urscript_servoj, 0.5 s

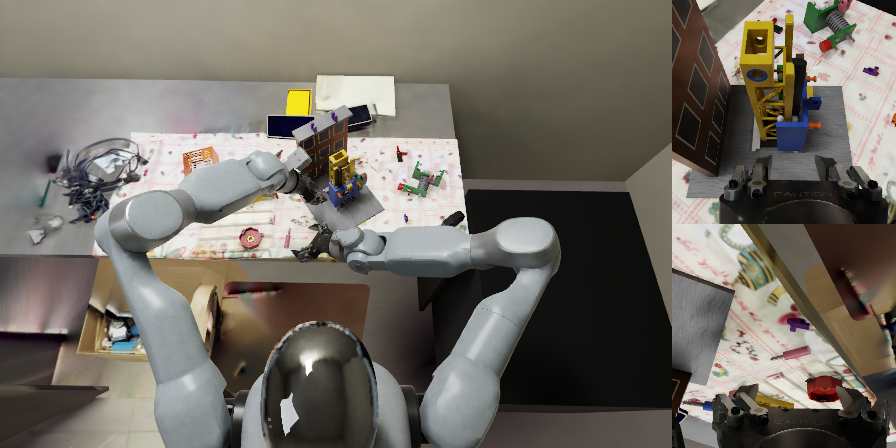R joints 36 55 -89 111 -83 16 -21, 480 76 97, 41 58 -70, -82 57 -1, 86. L joints -57 -72 114 -80 -109 22 18, 614 15 125, 27 -43 -86, -85 -52 0, 48. Camera -1 -19 1221, 43 -1 -90, -2 -100 0
servoj([0.6210, 0.9610, -1.5498, 1.9358, -1.4409, 0.2828, -0.3644]) # right
rq_move(38) # right
servoj([-0.9972, -1.2504, 1.9844, -1.3949, -1.9059, 0.3766, 0.3074]) # left
rq_move(133) # left

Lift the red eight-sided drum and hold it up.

servoj([0.5749, 1.1228, -1.5390, 1.7993, -1.4824, 0.2760, -0.2956]) # right
rq_move(35) # right
